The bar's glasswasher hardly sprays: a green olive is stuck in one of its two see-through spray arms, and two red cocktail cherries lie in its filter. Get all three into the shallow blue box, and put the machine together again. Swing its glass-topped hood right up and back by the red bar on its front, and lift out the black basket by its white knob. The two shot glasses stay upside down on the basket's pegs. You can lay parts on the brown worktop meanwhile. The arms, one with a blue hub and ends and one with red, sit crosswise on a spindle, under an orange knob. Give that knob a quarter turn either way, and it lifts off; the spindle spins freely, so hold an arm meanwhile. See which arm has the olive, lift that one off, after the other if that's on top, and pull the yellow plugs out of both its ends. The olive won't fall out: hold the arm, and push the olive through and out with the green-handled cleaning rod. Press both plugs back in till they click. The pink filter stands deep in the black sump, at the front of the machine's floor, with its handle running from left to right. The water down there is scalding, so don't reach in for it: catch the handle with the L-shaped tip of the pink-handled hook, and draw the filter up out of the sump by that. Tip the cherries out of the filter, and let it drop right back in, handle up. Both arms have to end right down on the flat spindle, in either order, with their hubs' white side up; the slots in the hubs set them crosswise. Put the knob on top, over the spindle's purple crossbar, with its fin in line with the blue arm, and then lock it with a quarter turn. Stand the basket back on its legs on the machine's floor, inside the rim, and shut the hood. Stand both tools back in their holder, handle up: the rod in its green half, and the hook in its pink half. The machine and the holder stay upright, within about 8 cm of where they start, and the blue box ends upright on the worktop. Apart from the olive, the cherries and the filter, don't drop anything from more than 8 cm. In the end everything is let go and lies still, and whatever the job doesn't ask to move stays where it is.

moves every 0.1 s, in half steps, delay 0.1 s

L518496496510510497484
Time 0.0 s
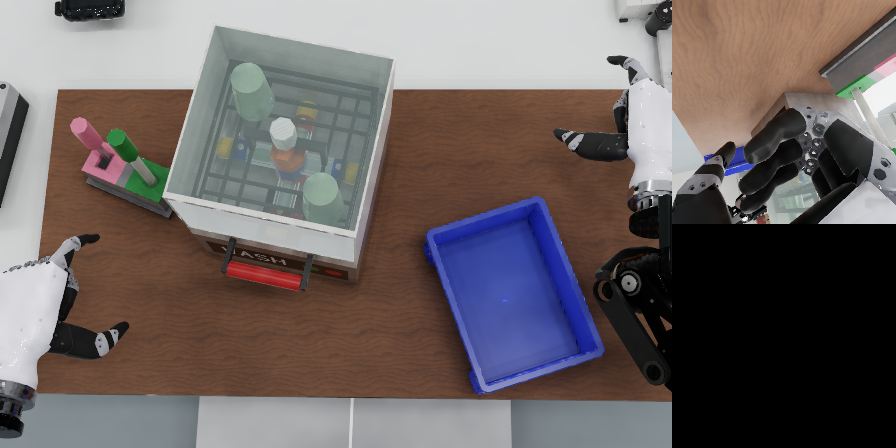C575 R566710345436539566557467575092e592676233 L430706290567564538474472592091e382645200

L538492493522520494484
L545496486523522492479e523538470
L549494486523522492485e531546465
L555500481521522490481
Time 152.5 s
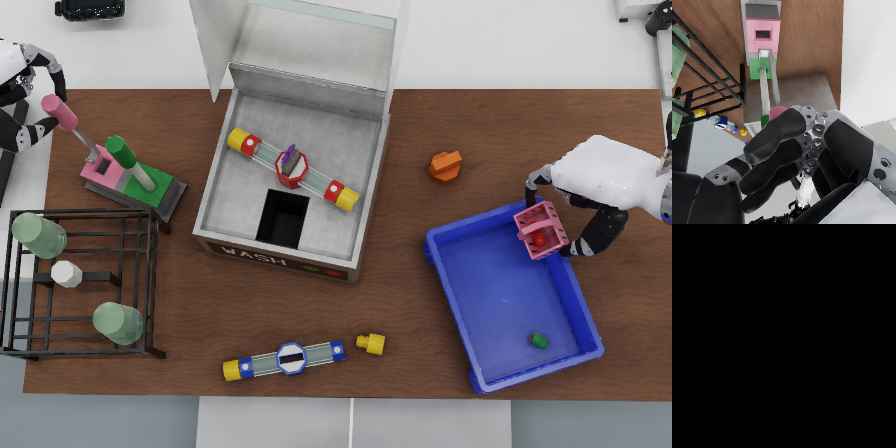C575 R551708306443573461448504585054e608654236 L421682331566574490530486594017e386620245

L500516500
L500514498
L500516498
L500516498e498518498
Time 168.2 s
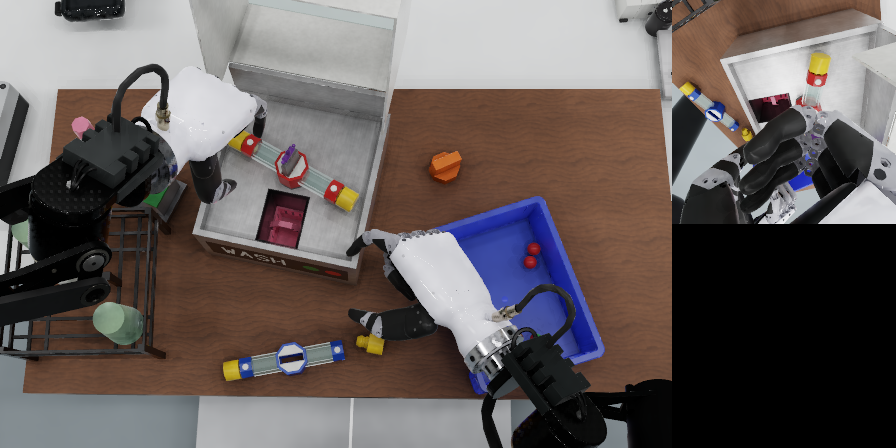C575 R498699287406535505497476597054e599665240 L471684318533593484543500590052e397622258

R524546458494498476500e499566400 L546518516
R515532469493500487500 L535514509
R510530479489498487495 L525520510
R510536481488492477495 L520528518
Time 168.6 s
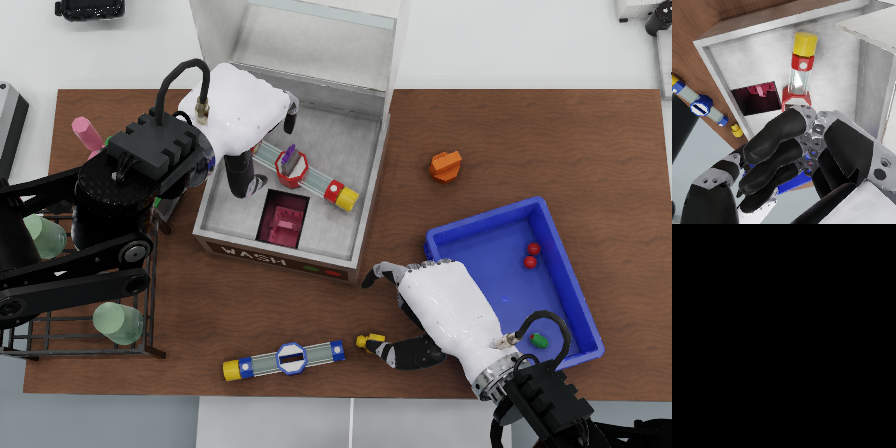C575 R502706281412548501491481598052e598674227 L477686320533593484544499590052e403625263

R511542483486492473500e441568421 L519538512
R507542487484492473500e420568431 L514542505
R503538492484494477500 L506534499
R500532496488496483500 L504524498
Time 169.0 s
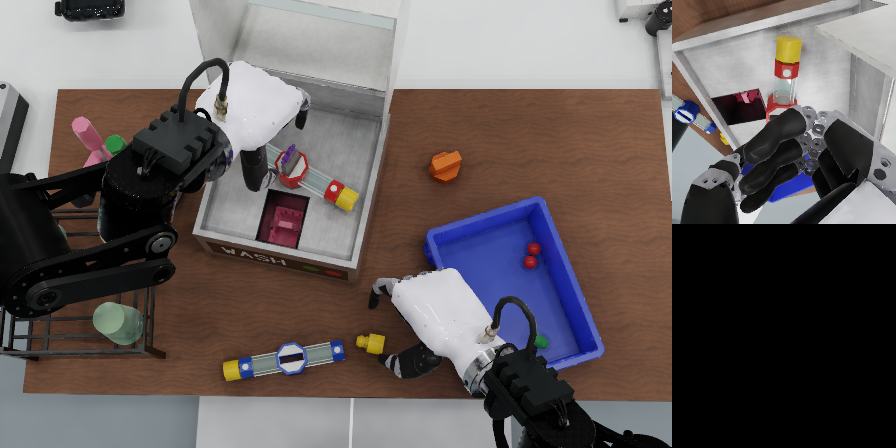C575 R504715277425565489481494598049e587684215 L480692323533593485544499590052e406628265

R500524498493496487500 L502516498e507496505
R500520498495498490500e465516485 L504510498e507492505
R500518500497500494500e470512483 L506498501
R498516496496500496500
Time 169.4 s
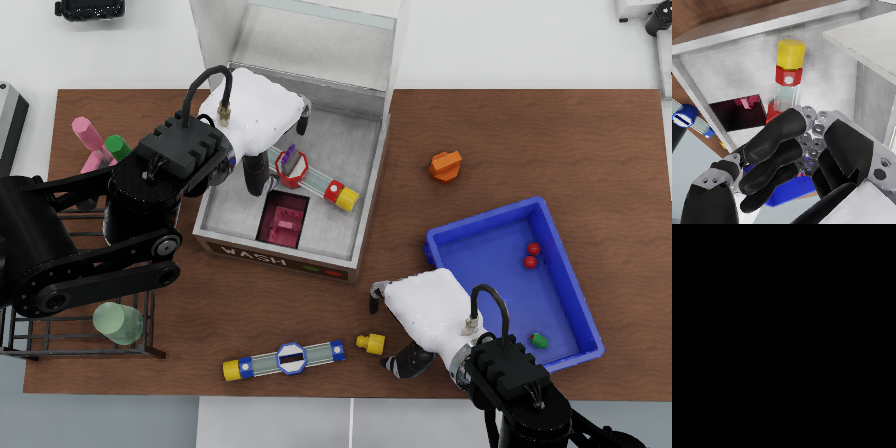C575 R504720277432571485478500598049e579689213 L480695323533593484544500590052e407628265

R500514498
R500510500498500496500
R500508500e483506487
R498506498e483506485
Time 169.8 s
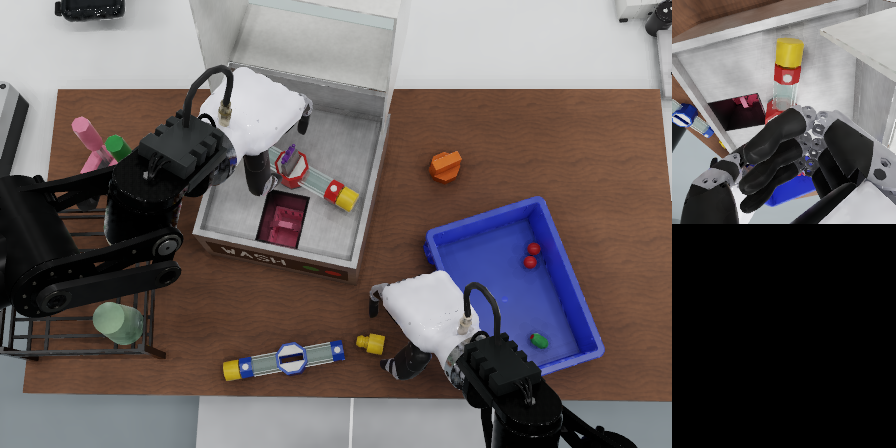C575 R504723277434573483478503598049e577689212 L480695323533593484544500590052e407628265

R500510498500500498500
R502512500
R498506498
hold
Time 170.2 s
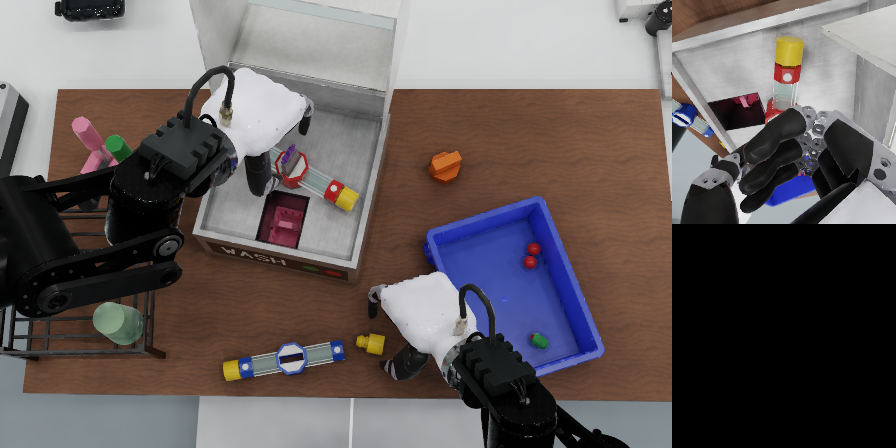C575 R504725277435574483478503597049e575690210 L480695323533593484544500590052e407628265

hold
hold
R500510500 L498516500
R498522500500504500500 L498534500
R498528498 L498544498498498502500
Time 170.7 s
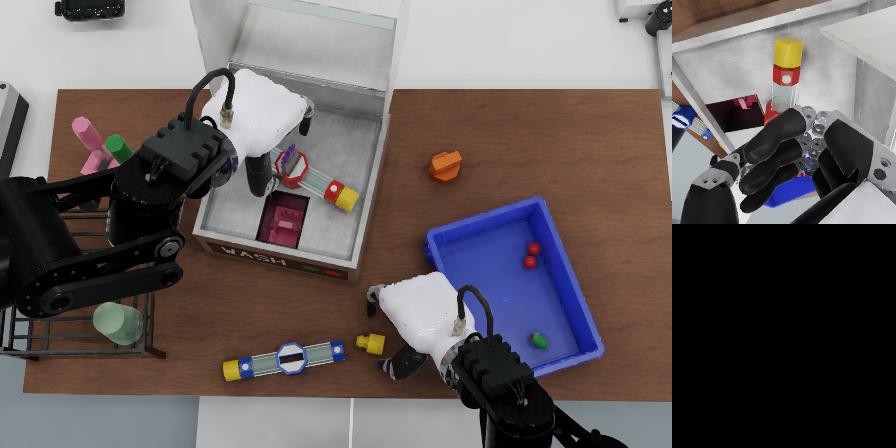C575 R504726277434574484478502598049e575690210 L480697323533593485544499590053e408629265

R496526496498504500500 L500542498
R496520496 L502532500
R498514496 L500524498
R498506498500500500460 L500512498500498500460
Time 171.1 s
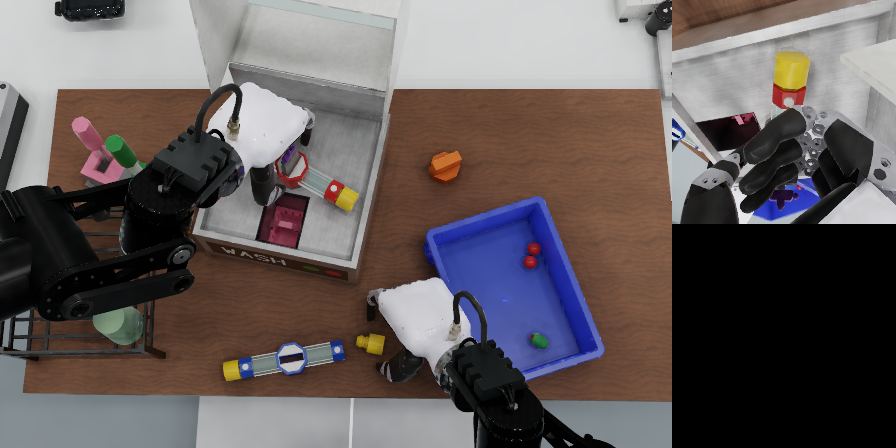C575 R503731277434574485481503598049e574690209 L480704323533593484543500590053e409632266

R500504500500500500460 L500504500500498500460
R500502500500500500481 L500500502500500500469
R500500500500500500481 L500500502500500500469
R500500498500500500481 L500500502500500500469
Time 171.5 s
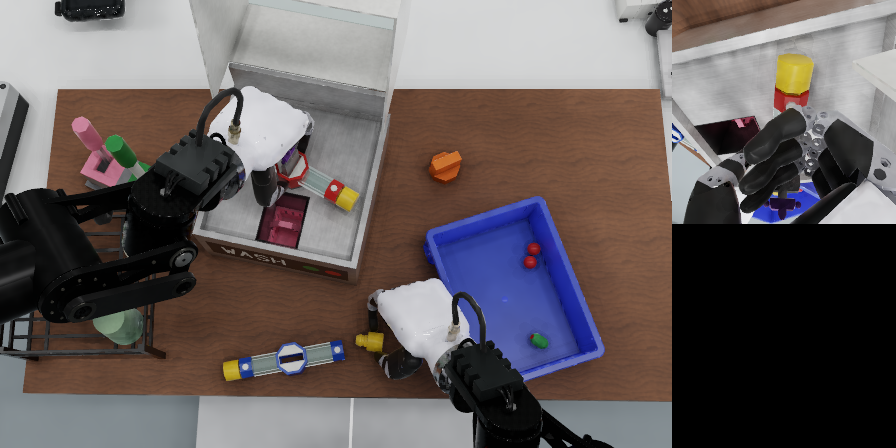C575 R503731277434574485481503598023e574690209 L480705323533593484543500590035e409633266

L500500502500510500490
L500500502502520500490
L500500502502526500490
L500500502500528500490
